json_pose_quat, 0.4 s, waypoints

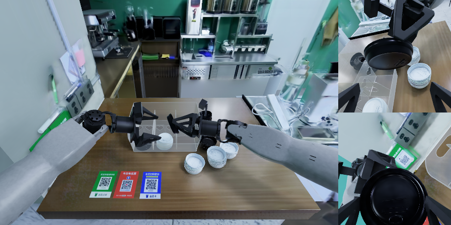R 640 30 236, 21 98 0, 59 -13 -80, 80. L 623 105 235, 23 -92 -31, -94 -14 -30, 89. Base. Camera 155 60 635, 81 0 -58, 0 -100 0
{"right": {"position": [0.640, 0.030, 0.236], "rotation": [0.643, -0.689, -0.151, -0.297], "gripper": 0.080}, "left": {"position": [0.623, 0.105, 0.235], "rotation": [0.284, 0.549, -0.593, 0.516], "gripper": 0.089}, "base": [0.000, 0.000, 0.000]}

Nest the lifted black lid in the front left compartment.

{"right": {"position": [0.622, 0.051, 0.234], "rotation": [0.737, -0.606, -0.094, -0.285], "gripper": 0.076}, "left": {"position": [0.615, 0.099, 0.240], "rotation": [0.345, 0.485, -0.540, 0.595], "gripper": 0.090}}
